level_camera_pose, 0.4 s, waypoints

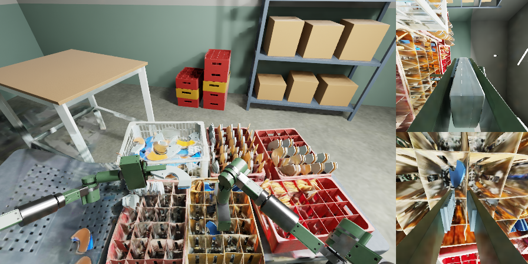R 85 767 393, 0 100 8, -1 -8 100, 18. L -146 594 512, 98 1 18, 1 -100 0, 12. Base. Camera 908, 0 62 79, 100 1 0
R521692348500600508499492600018 L464649378598501518501400500012 B500500500

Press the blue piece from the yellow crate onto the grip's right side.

R521692348500600507499493600016 L464649378598501518501400500000
